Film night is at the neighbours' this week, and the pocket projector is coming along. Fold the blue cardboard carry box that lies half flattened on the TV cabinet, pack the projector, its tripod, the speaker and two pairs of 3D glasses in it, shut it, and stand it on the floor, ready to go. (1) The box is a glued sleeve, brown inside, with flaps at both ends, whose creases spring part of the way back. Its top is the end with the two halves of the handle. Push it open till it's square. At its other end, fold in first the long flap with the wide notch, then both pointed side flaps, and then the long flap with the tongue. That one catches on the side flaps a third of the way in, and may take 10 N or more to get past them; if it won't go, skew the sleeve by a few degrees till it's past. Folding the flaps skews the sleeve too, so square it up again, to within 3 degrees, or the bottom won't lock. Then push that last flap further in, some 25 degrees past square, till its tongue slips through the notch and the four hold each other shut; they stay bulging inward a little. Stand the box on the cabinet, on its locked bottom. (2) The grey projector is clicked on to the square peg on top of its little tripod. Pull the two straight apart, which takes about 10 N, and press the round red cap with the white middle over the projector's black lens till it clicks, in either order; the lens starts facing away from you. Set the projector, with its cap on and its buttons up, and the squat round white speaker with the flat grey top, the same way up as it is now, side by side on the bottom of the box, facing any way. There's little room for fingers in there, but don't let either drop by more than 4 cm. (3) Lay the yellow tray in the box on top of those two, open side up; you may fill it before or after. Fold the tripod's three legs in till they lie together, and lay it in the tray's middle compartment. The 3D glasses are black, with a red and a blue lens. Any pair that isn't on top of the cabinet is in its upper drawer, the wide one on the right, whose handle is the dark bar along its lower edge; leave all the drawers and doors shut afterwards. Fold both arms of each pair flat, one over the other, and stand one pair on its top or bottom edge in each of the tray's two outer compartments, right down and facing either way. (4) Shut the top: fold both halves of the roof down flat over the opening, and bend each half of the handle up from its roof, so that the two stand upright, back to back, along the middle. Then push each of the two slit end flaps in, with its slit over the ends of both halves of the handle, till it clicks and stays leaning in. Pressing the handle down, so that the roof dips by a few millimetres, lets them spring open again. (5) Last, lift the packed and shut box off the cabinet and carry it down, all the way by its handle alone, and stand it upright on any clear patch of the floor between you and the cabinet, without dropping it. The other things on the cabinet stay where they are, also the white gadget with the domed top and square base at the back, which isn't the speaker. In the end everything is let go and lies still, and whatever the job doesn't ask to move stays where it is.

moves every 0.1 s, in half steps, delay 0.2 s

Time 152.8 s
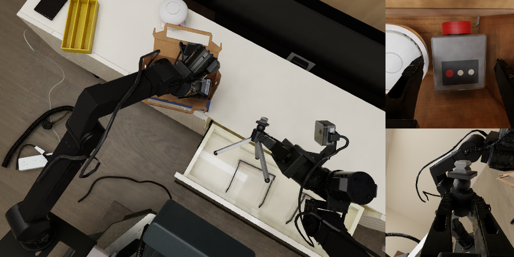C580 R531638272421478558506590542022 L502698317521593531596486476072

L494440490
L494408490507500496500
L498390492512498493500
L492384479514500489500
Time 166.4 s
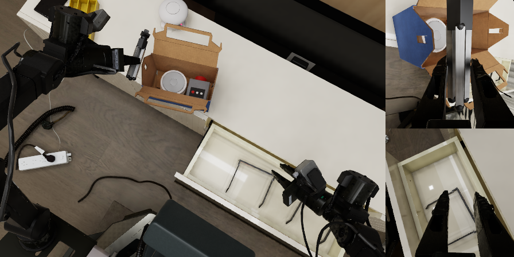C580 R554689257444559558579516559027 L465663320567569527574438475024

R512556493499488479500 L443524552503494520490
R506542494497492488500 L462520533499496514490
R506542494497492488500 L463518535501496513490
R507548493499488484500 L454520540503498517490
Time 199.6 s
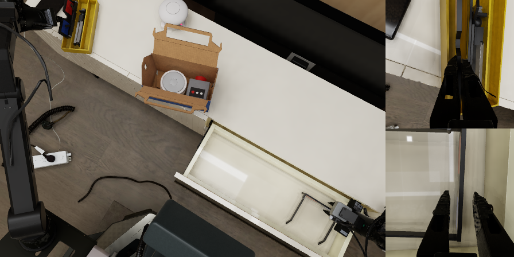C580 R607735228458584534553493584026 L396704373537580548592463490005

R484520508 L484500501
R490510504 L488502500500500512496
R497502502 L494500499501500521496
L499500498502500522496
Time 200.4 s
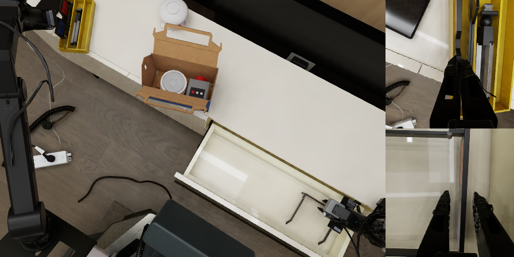C580 R605740229458584534553493584026 L393705374521585548598480491005

L508506498502502522496
L505510497501502516496
L505512497501500509496
L501512497
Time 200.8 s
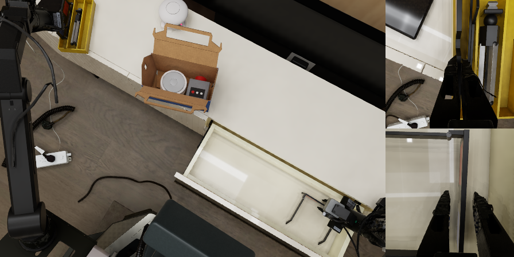C580 R605740229458584534553493584026 L394706374509586550599495491005

L501512497500500504496
L502512499500502507496
L503510498
L503506498
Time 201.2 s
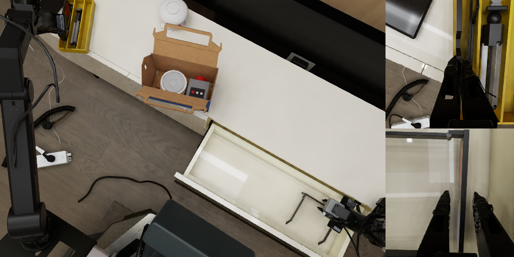C580 R605740229458584534553493584026 L394708374505586550600499491005

L502504496
L503504498
L502504499
L501504497
L501504497
L501504497
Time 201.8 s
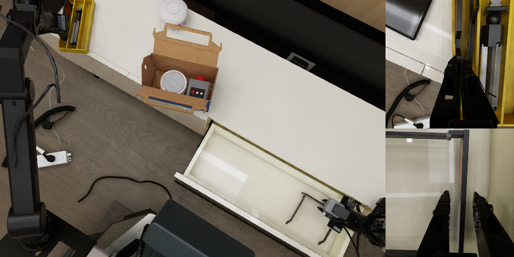C580 R605740229458584534553493584026 L394708374504586551600501490005

hold
hold
R500500500500500500475 L500502500
R500500500500500500475 L499500498
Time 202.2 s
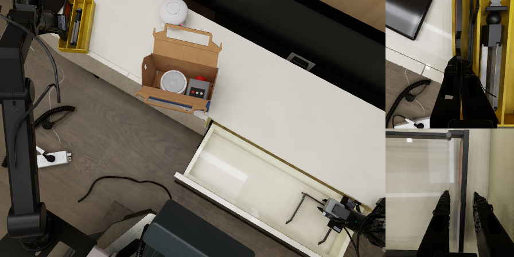C580 R605740229458584534553493584026 L394708374504586551600501490005

R500500500500500500487 L499500498498500501514
L499500498498500501505
hold
L499496506
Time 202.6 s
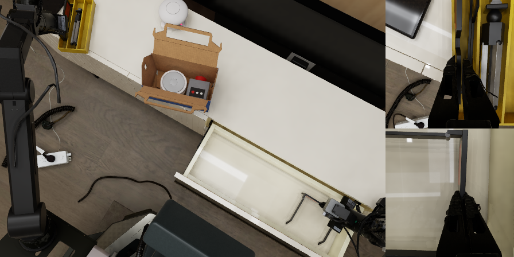C580 R605740229458584534553493584005 L394709373504587549599501490010

L497494507
L498496504
L496498500
hold
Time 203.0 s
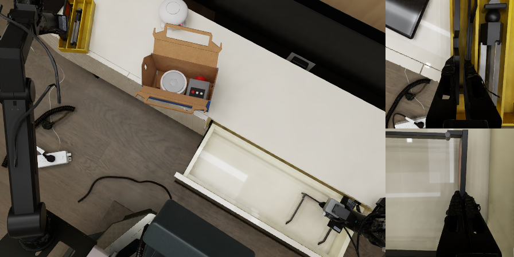C580 R605740229458584534553493584005 L394709374504587550599501490009

hold
R499470498 L499476498
R498438497 L499454494
R499414498 L499434494
R507402503503500498497 L502422499
R507404503 L519436488503500493500
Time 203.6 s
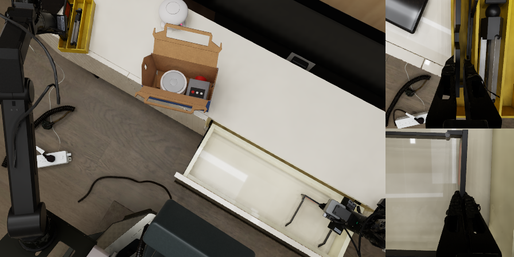C580 R603735228456584532553495584005 L394706372504588548600501490009

R503408501503502501496 L535458476500500488500
R501408502 L544470468496500486500
R504436502 L531484478498500492500
R488442512499508506496 L539482476496502490500
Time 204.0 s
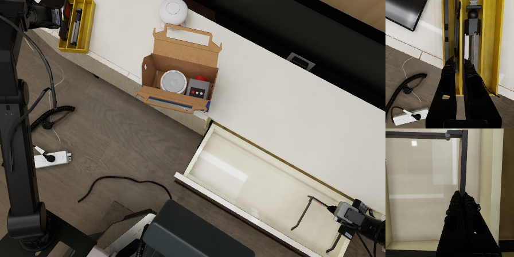C580 R603722228455583533553495584005 L397696370507587549599498490009

R470440516494512518496 L552478466495502484500
R467444515494510518496 L552476466495502484500
R464452522494510518496 L555472466498502485491
R456460524490514522496 L560472463497500483491
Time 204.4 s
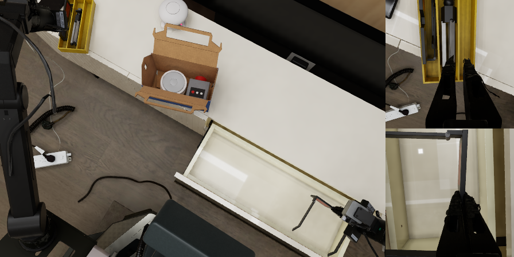C580 R599709229452581533559502581005 L405692364515588546599488490009

R461470521494510520496 L552476466496502486500
R461474521494510520496 L553474468496502486500
R457472522491514524496 L557474463496500482500
R460476520492510521496 L552478466495502484500
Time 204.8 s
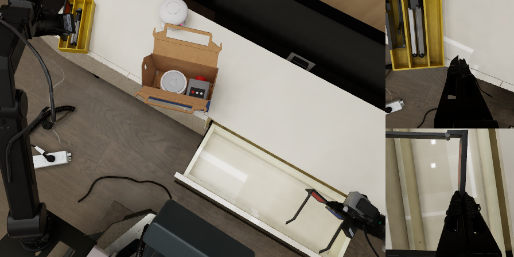C580 R592702233444576534564514575005 L415687358524587544597478489000

R460478520492510521496 L552474466496504486500
R457476522490514525496 L557474463496502482500
R459480518492510521496 L551478464495502484500
R459478518492510521496 L552474466496502486500
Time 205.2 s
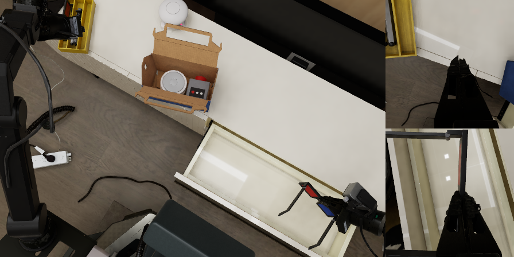C580 R585697237436568535568529567005 L425683352534585541594467490000

R456474520491514524496 L557474463496500482500
R462476519494512520496 L553476465497502483500
R459474518494510520496 L552476463498502485500
R455470523491512524496 L556474461497502483500
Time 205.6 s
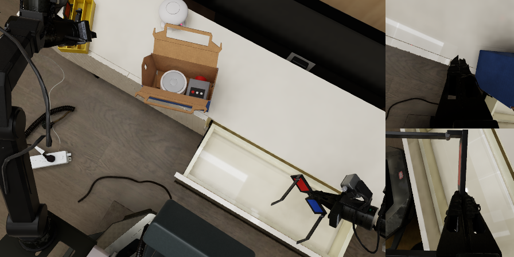C580 R577694241429560537568544559005 L435679345544582538590457490000

R460472520494510520496 L551476464495502484500
R459472518494510520496 L551474464495502484500
R456468520492514521496 L556474461496502482500
R459470518494510518496 L552478463498502485500
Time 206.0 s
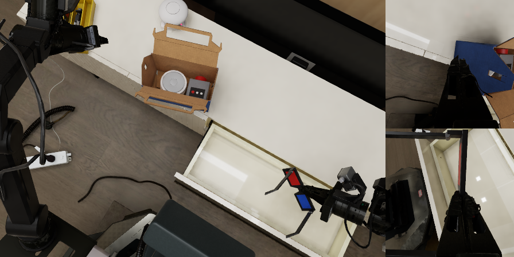C580 R569690244424551540565558550005 L444674339552578535585447491000

R458468519495508519496 L552476463498502485500
R454466521493512523496 L558474460496502482500
R461472517495510519496 L551478464497502483500
R458468516495510519496 L551476464497504483500
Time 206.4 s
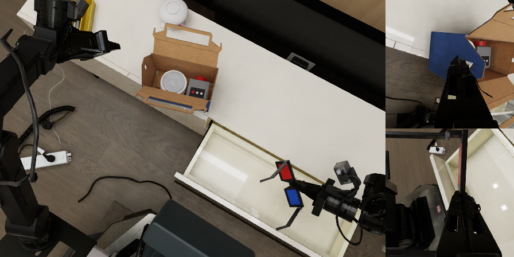C580 R563686248421544543561568541005 L453671333559573534579439492000

R456464520493514523496 L556476458496502482500
R458468516497510518496 L550478462497502483500
R457466515498508520496 L551476461497504483500
R455464518494512525496 L556476461496502482500
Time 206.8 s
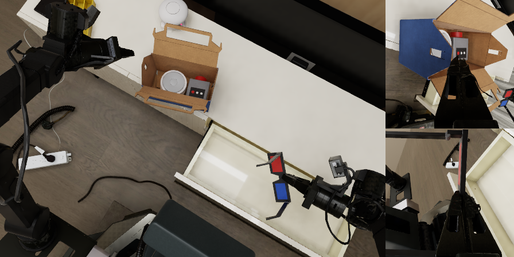C580 R554681252420534549551581528005 L464666326569566531570429494000

R460470515497510518496 L548478463497502483500
R457466515499510517496 L550476462497502483500
R454462517495512522496 L555476459496502482500
R456466513499508517496 L550478462497504483500
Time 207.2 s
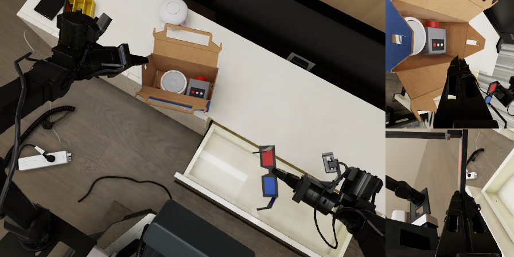C580 R547676256420525555541589519005 L474662320576558529562421496000

R456468513499510517496 L549478461497502483500
R455468518495514522496 L555476459496500482500
R458470512500510519496 L550478460497502483500
R456470513498508520496 L550478460497504483500
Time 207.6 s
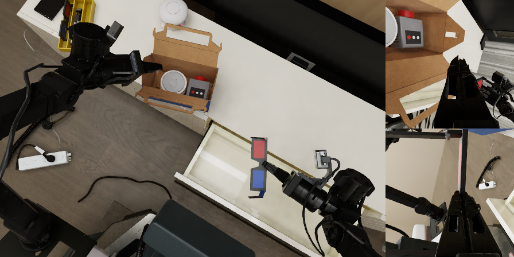C580 R540671260423516561528596510005 L483658313582550527552415498000

R454470517493512523496 L555476459495502480500
R457474515497510518496 L547478462496502482500
R455476511495508519496 L549480461497502483500
R454474517491512524496 L554480458495502480500
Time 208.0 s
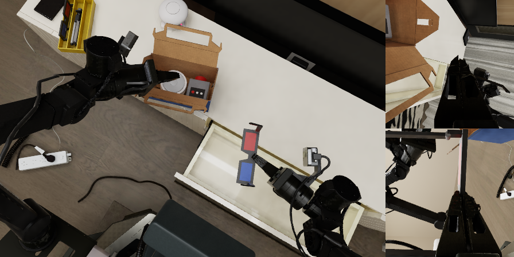C580 R532665264427508568514599504005 L493653306588540525542409500000

R457478515494508520496 L549480461496504482500
R455480514494508520496 L549488461495504484500
R457480517492510521496 L550488462495502484500
R456480513493508519496 L550486462496502482500
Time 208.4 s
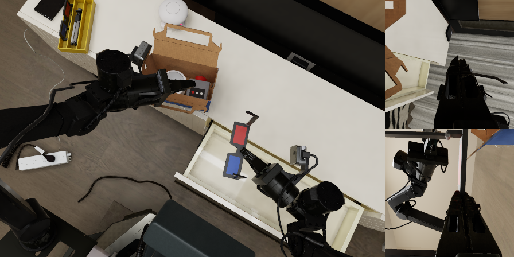C580 R525660267432501573499600498005 L502649300592530524530405501000

R470488504497504511496 L529494475496502490500
R486496499 L522496479496502493500
R496502500 L522492482498500492500
R498504501 L525492480496502490500
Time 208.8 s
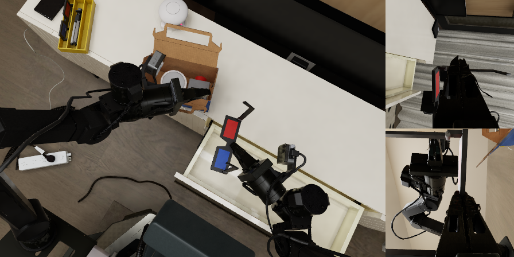C580 R520657270436496577488599495005 L510646295595522523521402503000

L520498483496502493500
L515500486
L513498487500500496500
L514496489499500494500
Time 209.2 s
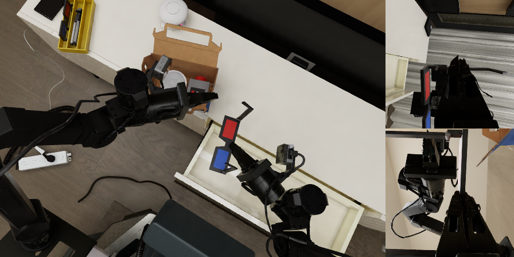C580 R519657270436496577488599495005 L513645292596517522517402504000

L514498489497500495500
L513500487498502497500
L508498490
L504498495
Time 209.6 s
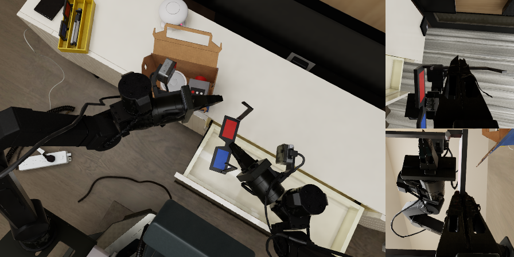C580 R519658270436496577488599495005 L516644290596514523514401505000

hold
hold
L522502498
L543506497499500498500
L559508492
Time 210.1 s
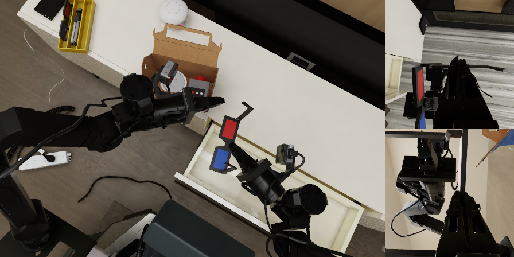C580 R519658270436496577488599495005 L517644290597514522513401505000

L561510488499502498500
L551502476
L540498466
L516492453
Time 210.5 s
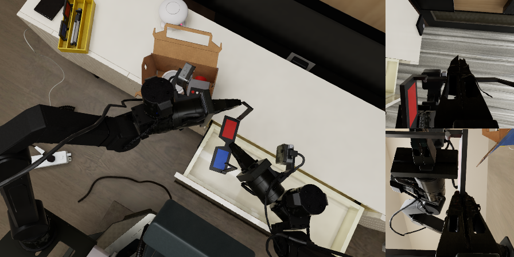C580 R519658270436496577488599495005 L527645289597513522512401505000

L496490444
L486502431
L483514431499506498500
L479528440
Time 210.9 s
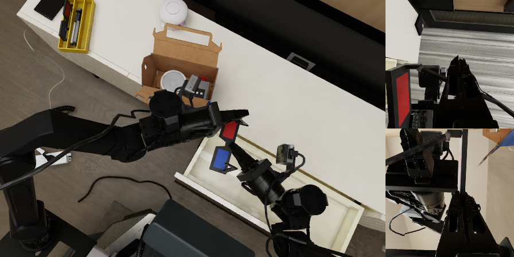C580 R519657270437496577488599495005 L529645282596512524512401505000

L480540444
L483544454
L487546463
L494534478
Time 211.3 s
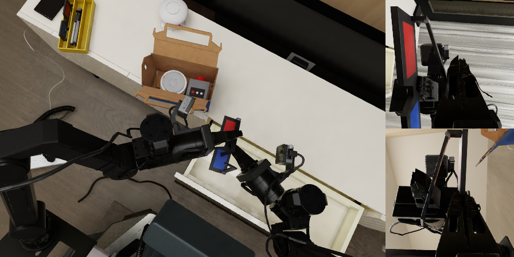C580 R519658269436497577488599494005 L526648272597510523509401505000

L497518488
L482488490
R502496499 L465466489
L451454474
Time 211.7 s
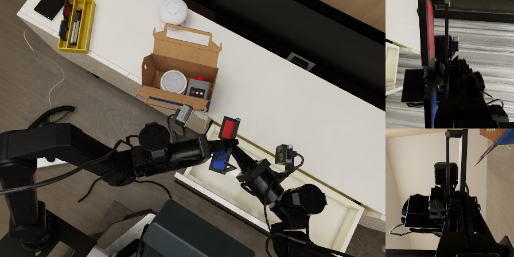C580 R519659269436497577488599494005 L525652269597511522510401505000

L449446463
L457462442
L466476429
L480488449
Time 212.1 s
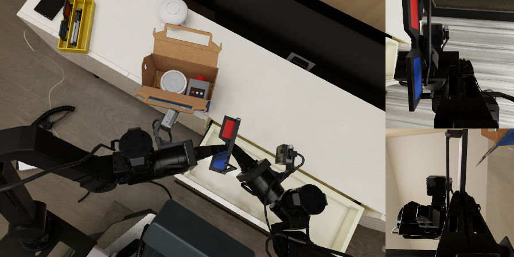C580 R519658270436497577488599495005 L517644263597512523511401505000

L495494449
L504492449
L529494456
L552508477
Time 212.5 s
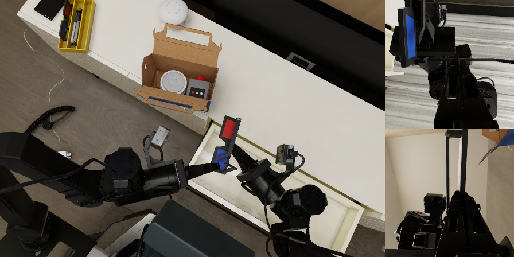C580 R519658270436496577488599495005 L514642254597512523511401505000

L548506520
L530502549
L519510568
L514518569
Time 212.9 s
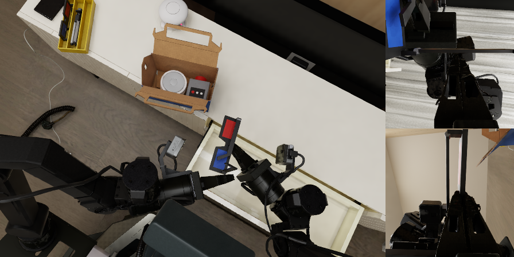C580 R519658270436497577488599495005 L521643250597513520512401505000

L510534566500494500500
L508548556
L505552542
L502552529
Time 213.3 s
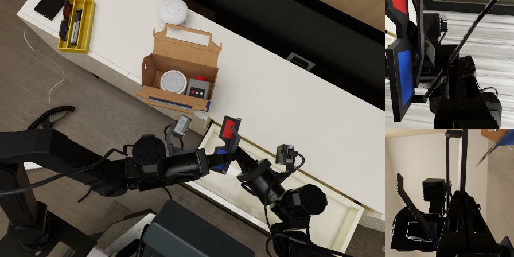C580 R519658270436497577488599494005 L524645260597511520510401505000

L499534514
R498496501 L497528507499498506500
R498494501 L479504492499500506500
R499494503 L462484484
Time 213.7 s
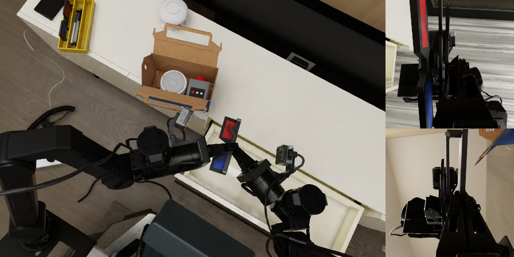C580 R519659269436498577488599493005 L525651266597509522508400504000

R499494503 L444480481
L439478481
R500506500 L459486490
R500506500 L464500494
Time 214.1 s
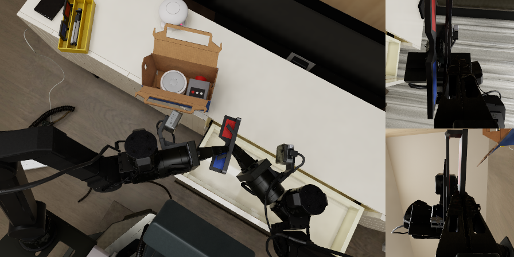C580 R519657270436496577488599495005 L518649264597512522511401505000

R500506500 L463508497
R500506500 L460514496
R500504500 L469506500
L479510501500498500524
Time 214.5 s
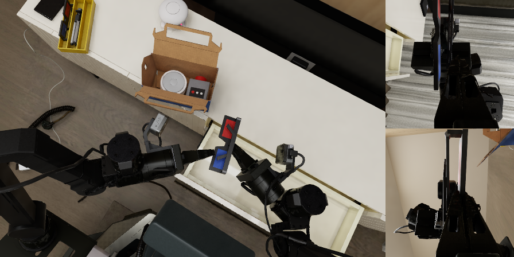C580 R519657270436496577488599495005 L511649262597512521512401505000

L487514501500500500524
L491518501498500501517
L493520500
L494520499
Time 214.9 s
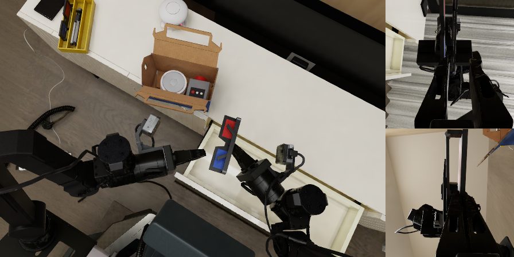C580 R519657270436496577488599495005 L507651263597512521511401505022

L493520500
L493518500
L496512500
L498506501
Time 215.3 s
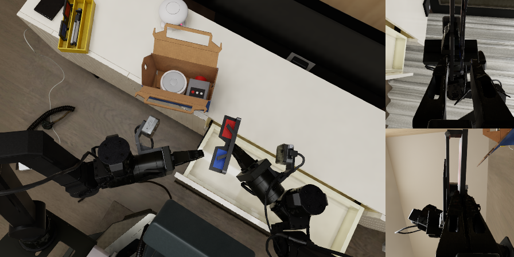C580 R519657270436496577488599495005 L506653262597512521511401505023

hold
hold
L508504505501500497500
L517508508501500494500
L524510509
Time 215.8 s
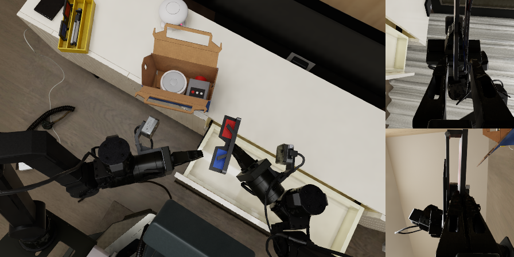C580 R519657270436496577488599495005 L506654262597512521511401505023

L525506510
L521498508
L513498506
L512500504
